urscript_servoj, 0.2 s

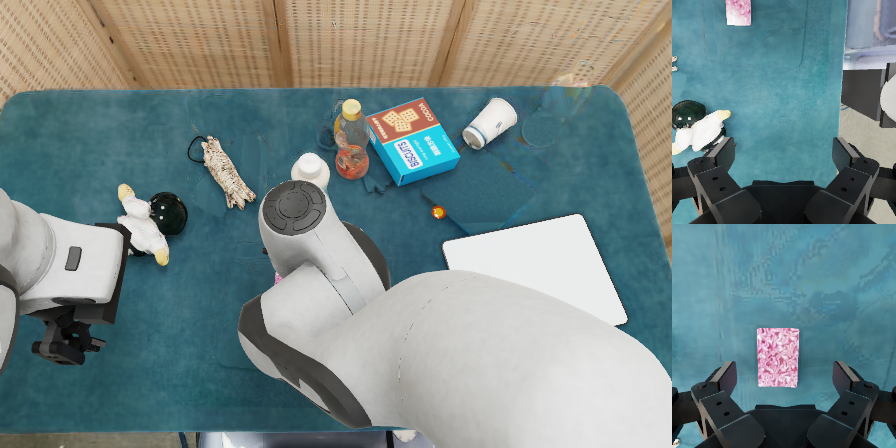R joints 11 11 20 -140 -7 151 83, 412 8 88, 0 0 -100, -100 1 0, 85. L joints 0 -40 -1 -153 0 112 46, 329 244 304, -2 0 -100, -100 2 2, 85. Camera 218 -29 867, 36 -2 -93, -1 -100 2
servoj([0.1956, 0.1895, 0.3458, -2.4504, -0.1282, 2.6311, 1.4483]) # right
rq_move(0) # right
servoj([-0.0083, -0.6976, -0.0097, -2.6694, -0.0055, 1.9514, 0.7994]) # left
rq_move(0) # left

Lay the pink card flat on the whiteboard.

servoj([0.2371, 0.3014, 0.3131, -2.3892, -0.2015, 2.6690, 1.5235]) # right
